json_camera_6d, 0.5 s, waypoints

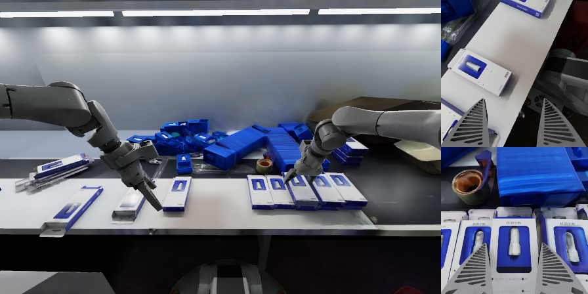R 362 164 840, 2 62 78, 100 2 -4, 102. L -235 180 648, 31 76 58, 46 41 -79, 110. Base. Camera 593, -1 -89 -47
{"right": {"position": [0.362, 0.164, 0.840], "rotation": [0.037, -0.785, 0.619, 0.999, 0.016, -0.040], "gripper": 0.102}, "left": {"position": [-0.235, 0.180, 0.648], "rotation": [0.833, -0.507, 0.222, 0.460, 0.412, -0.787], "gripper": 0.110}, "base": [0.000, 0.000, 0.000]}

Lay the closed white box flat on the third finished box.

{"right": {"position": [0.360, 0.123, 0.804], "rotation": [0.034, -0.784, 0.620, 0.999, 0.014, -0.036], "gripper": 0.102}, "left": {"position": [-0.234, 0.181, 0.648], "rotation": [0.834, -0.507, 0.217, 0.455, 0.410, -0.791], "gripper": 0.112}, "base": [0.000, 0.000, 0.000]}
